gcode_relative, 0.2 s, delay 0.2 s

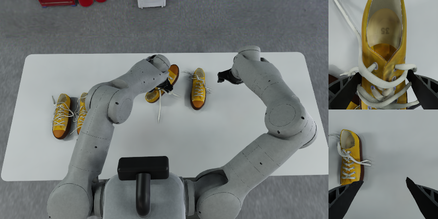R 499 -377 179, 17 -2 -99, -9 -100 0, 82. L 527 -57 90, 18 -9 -98, 67 74 6, 77. Camera 14 -42 1157, 34 -2 -94, -2 -100 2

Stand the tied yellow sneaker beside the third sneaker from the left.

T1 G91 G1 X0.0 Y0.0 Z0.0 A0.0 B0.0 C0.0 S82.2
T2 G91 G1 X-0.1 Y0.2 Z-0.5 A-2.9 B2.2 C16.2 S35.8
